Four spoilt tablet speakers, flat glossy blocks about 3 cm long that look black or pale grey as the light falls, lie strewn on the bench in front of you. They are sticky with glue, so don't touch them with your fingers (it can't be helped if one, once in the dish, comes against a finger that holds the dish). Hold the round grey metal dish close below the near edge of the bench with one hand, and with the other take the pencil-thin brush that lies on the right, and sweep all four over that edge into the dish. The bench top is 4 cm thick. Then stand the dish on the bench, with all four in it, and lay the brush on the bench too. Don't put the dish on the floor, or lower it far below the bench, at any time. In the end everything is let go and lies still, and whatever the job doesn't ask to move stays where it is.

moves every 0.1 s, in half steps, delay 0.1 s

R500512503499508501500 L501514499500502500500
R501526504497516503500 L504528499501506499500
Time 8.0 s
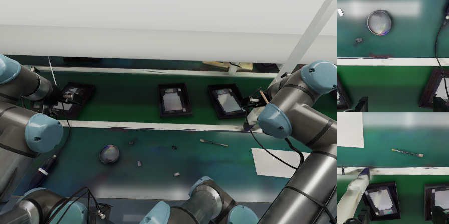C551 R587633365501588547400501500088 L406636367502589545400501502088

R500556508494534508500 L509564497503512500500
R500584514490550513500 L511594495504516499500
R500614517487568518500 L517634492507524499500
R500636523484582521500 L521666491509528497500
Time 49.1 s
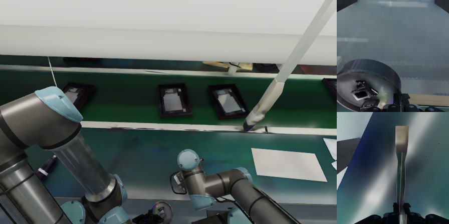C551 R544723329526595515450500587009 L486725288505582557400505501007

R619530575 L501466654
R584540550 L501482668
R554548531 L499492675
R529546516 L499504667
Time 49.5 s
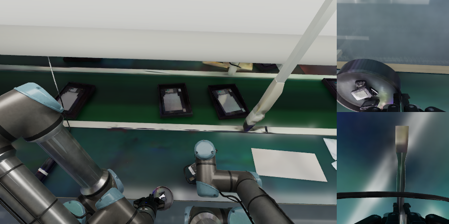C551 R559726339526595515450500586009 L487720307505583556400506501007

R515544507 L498512657
R507534502 L496526620
R503522500 L497536586
R501514499 L496540554
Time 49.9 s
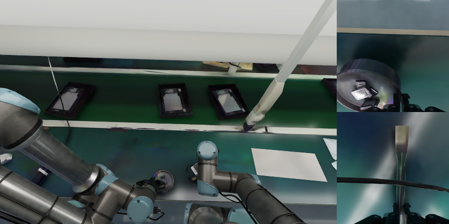C551 R561730340526595515450500586009 L487721324505583556400506501007

R500508497 L498542530
R500504497 L498532516
L497522508
L497512506
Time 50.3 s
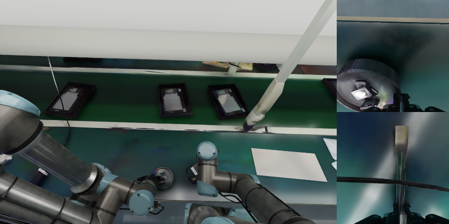C551 R561731340526595515450500586009 L487726328505582556400506501007

L497506503
L499502501
L499502501
hold
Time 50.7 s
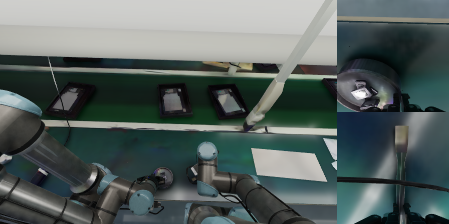C551 R561731340526595515450500586009 L487727328505582556400506501007

R500500500500500500522 L499500501500500500514
R500498500500500500522 L499498501500500500508
R500496500500500500522 L500496500500500500508
R500496500500500500522 L500494500500500500508
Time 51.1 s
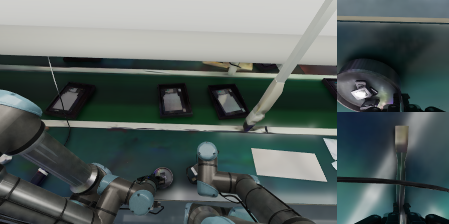C551 R561731340526595515450500586018 L486727328505582557400506501009

R500480503500500500521 L500480500499500499506
R500466503500500500509 L503466500
R500434503500500500529 L499434499499500499522
R500406503501500501529 L493408498500500500522
